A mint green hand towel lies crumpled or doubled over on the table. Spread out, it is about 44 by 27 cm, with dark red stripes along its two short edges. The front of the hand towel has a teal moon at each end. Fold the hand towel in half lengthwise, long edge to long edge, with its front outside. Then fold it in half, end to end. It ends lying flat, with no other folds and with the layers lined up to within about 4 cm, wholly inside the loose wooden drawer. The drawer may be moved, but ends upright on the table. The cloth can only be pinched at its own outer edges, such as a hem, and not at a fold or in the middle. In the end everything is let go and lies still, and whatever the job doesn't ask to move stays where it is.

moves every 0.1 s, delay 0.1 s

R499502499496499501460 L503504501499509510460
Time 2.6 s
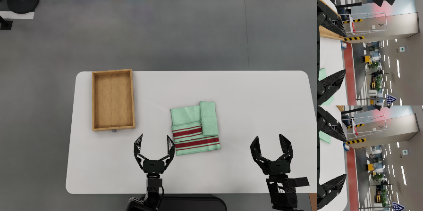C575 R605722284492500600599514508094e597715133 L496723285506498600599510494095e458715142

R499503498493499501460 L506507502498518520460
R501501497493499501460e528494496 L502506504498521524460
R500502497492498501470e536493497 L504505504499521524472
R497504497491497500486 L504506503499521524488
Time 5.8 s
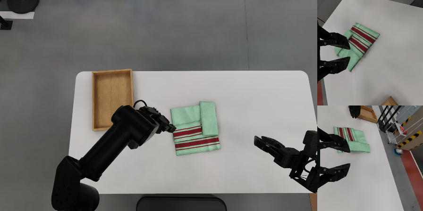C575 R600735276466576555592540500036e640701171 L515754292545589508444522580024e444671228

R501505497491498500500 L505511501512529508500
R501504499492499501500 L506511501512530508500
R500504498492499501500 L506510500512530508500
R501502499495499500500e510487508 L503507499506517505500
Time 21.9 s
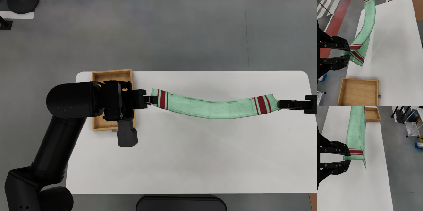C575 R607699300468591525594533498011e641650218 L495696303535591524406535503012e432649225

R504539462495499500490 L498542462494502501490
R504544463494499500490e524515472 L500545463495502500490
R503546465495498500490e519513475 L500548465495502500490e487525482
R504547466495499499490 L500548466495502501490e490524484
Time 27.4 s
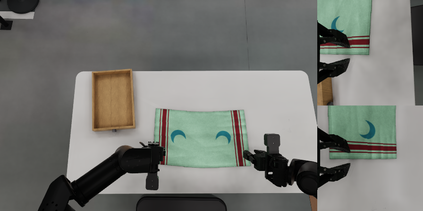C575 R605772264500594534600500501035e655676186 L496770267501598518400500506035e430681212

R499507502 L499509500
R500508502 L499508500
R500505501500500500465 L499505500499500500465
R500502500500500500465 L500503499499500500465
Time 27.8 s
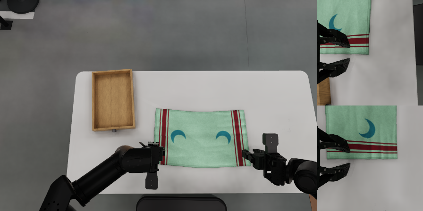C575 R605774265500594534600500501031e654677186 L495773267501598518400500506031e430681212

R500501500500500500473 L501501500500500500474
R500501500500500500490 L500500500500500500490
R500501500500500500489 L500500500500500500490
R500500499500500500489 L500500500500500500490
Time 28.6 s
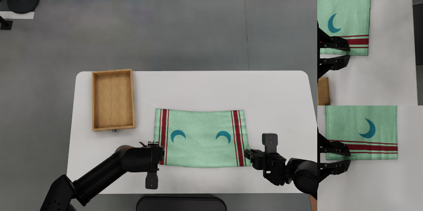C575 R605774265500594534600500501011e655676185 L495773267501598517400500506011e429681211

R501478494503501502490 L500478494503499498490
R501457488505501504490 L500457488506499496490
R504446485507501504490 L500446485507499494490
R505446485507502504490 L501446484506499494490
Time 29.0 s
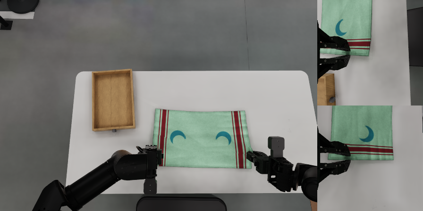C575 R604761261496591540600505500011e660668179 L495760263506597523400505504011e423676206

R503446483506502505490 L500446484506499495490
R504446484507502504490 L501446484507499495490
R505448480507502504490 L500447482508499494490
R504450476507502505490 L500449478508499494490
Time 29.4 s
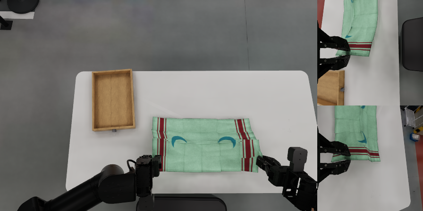C575 R604739255490587549599513498011e665648167 L495738256513594532401512503011e413667196

R506457476508502504490 L500457477509499494490
R507465476509502504490e489433466 L501464478509499494490
R506493492510502502490e494470487 L500491494511498496490
R507520505510503500490 L501515511512498498490
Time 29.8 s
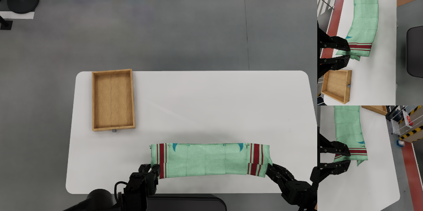C575 R606725249487577562598519498011e665632158 L494725252519586547402520503011e406660186

R500540516510503501490 L501538517511498499490
R499549522510503501490 L501546523511497500490
R497551527509503502490 L500550525508497500490
R498550529507503501490 L500548528507498499490
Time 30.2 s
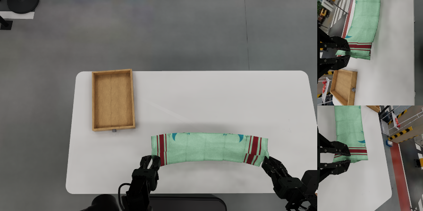C575 R607741259489566575598520497011e666647163 L496741262518577561402521503011e408667186

R498545534504501501490 L498544534504498500490e515533508
R498541538 L498542536e518532512
R498535539494499500490 L500537537494500501490
R497533536489499499490 L500536532488502502490
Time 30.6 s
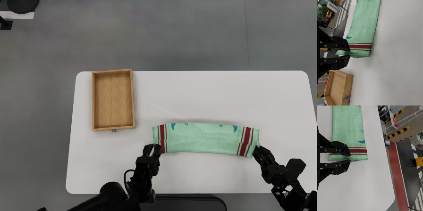C575 R607758270489566575598520497011e663665170 L496756273518576562402521503011e415678191

R497527533483497498490 L504531530482503503490
R496529528477495498490 L505531527476504504490
R497509524488497500490 L502515520486502502490
R496496517 L496502512
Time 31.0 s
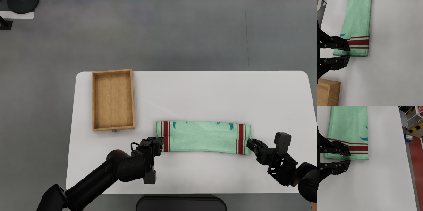C575 R606771281488583554599516497011e657674182 L499769284518591537402518503011e426683206

R498499502e498505500 L497501500
hold
hold
hold
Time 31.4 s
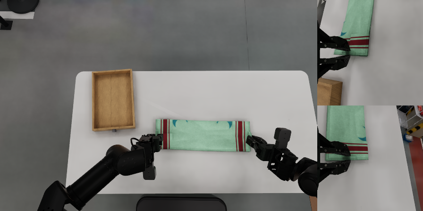C575 R606771281487583554598517497011e656675184 L498770284517591537402517503011e428683208

hold
hold
hold
hold
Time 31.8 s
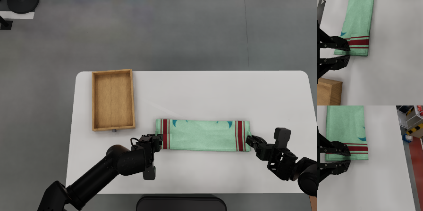C575 R606770282487583554598517497011e656676184 L498770284517591537402517503011e428683208

hold
hold
hold
R500500500500500499525 L500500500500500500526
R500500500500500499525 L500500500500500500526
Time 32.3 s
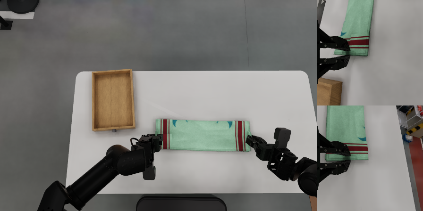C575 R606771281488583554599516497013e656676184 L498770284517591537402517503013e428683208

R499499500500500500522 L500500500500500500522
R499499501500500500510 L500500500500500500509
hold
hold
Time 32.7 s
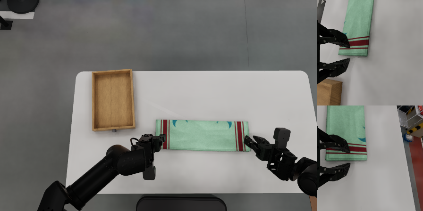C575 R606771281488583554599516497035e656676184 L498770284517591537402517503035e428683208

hold
hold
R506487497 L499495495498500504500
R512473493 L498491491495501507500
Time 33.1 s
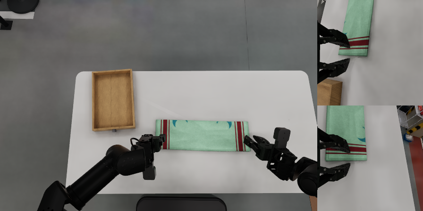C575 R605769281487584553599517497035e657674183 L497770283514592536401514502035e428682209

R515472496 L503489493496502505500
R516474494 L502492495497501505500
R515476490 L501494494497500506500
R516476491 L503494494497501505500
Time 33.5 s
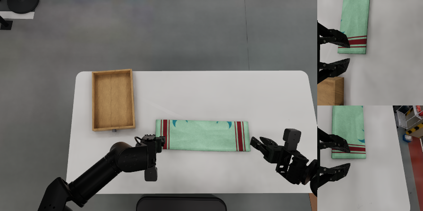C575 R611759278488584554599517497035e661667179 L497766280506595530400506502035e430681211

R510486495 L502497497
R508489495 L502498499
R507489493 L501499498499500502500
R509489494 L501499497
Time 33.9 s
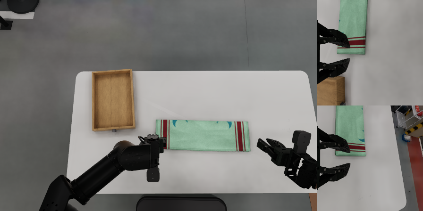C575 R614753275488583554599517497035e663661176 L497765279503596528400503503035e431681212

R508491495 L502499498499501501500
R506493496 L501499498
R505494496 L501499499499500502500
R504494496
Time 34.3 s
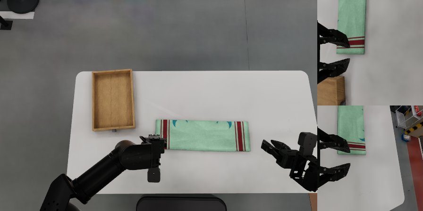C575 R616751274488583554599516497035e664658174 L497765278502596527400501503035e431681213

R505494497 L502499499
R505493497
R503495498
R502498499
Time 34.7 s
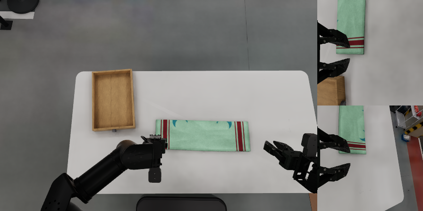C575 R618748273488583554599516497035e665656172 L498765277501596527400501503035e432681214

hold
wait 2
L501506503
L502511506
L503513506
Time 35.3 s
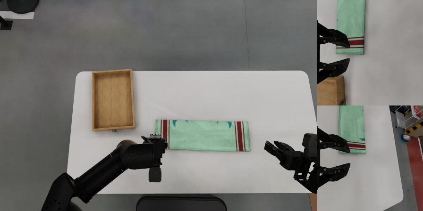C575 R618748273488583554599516497035e665655172 L498766278501596527400500503035e433682214

L502511505
L501507503
L501506501
L501507501
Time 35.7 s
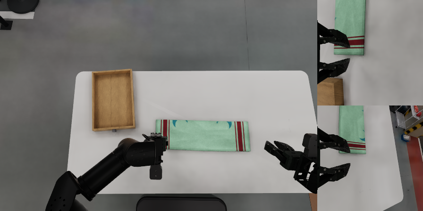C575 R618748273488583554599516497035e665655172 L498770280501596527400500503035e435683215

L501509500
L501509500
L501508500
L501505500499500501465
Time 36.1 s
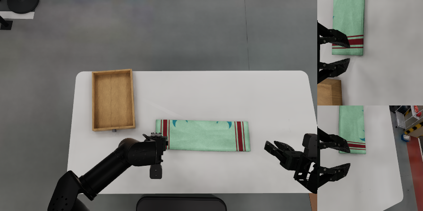C575 R618748273488583554599516497035e665655172 L499772281501596527400500503035e436684215

L500503500499500501465
L501501500500500500474
L500502498500500500489
L500502498500501500489
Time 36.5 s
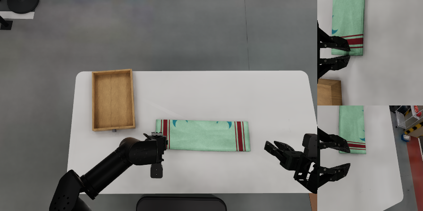C575 R618748272488583554599516497035e665655172 L499773281500596527400500503012e437684216

L500502498500501500489
L500501498
hold
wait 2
L506478499499500485490
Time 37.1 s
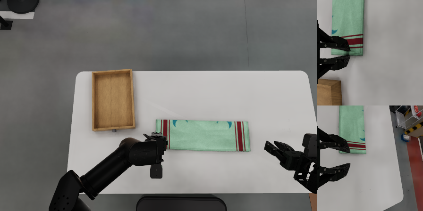C575 R618748272488583554599516497035e665655172 L499773281501596527400500503012e435683215

L512455499499500470490
L507439508501498466490
L511439506501499466490
L511440504502496470490
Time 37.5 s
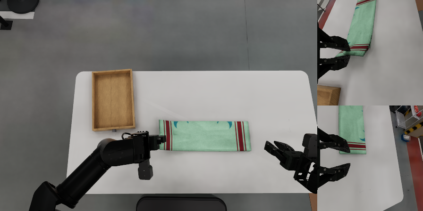C575 R618748272488583554599516497035e665655172 L505753279545586524411546503012e423676206

L509441505502493473490
L512440503503490477490
L511440505504487481490
L515438501504486483490
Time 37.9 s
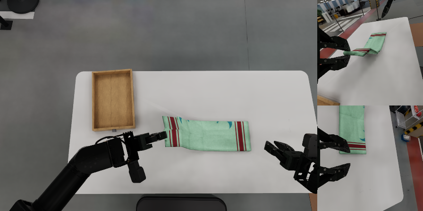C575 R618748272488583554599516497035e665655172 L508733280565568532429570494012e414671198

L514439501503485485490
L512438500503486489490
L510438500503487492490
L508437500502489495490
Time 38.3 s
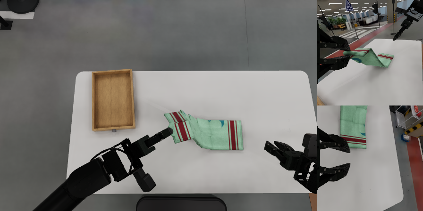C575 R618748272488583554599516497035e665655172 L513706281568553551448583481012e408664189

L506437499502490498490e497491497
L504433501503491499490e500495502
L505433500502491499490
L505433501502490500490
